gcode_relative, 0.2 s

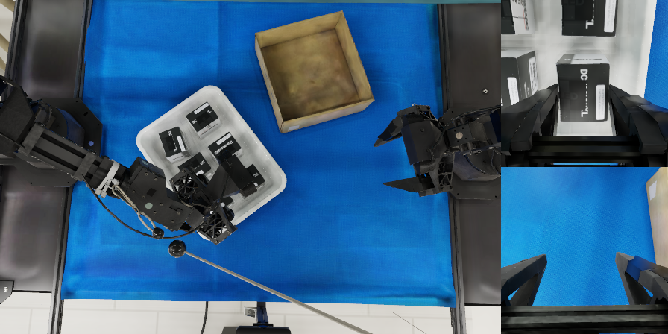R -55 -226 163, -12 56 -82, 98 22 1, 69. L -127 100 60, 18 -20 -96, -78 -62 -1, 47. Camera -199 18 877, 18 1 -98, 3 -100 -1

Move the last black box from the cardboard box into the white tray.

T1 G91 G1 X0.0 Y0.0 Z0.0 A0.0 B0.0 C0.0 S69.8
T2 G91 G1 X0.1 Y-0.1 Z-4.9 A0.0 B0.0 C0.0 S42.0
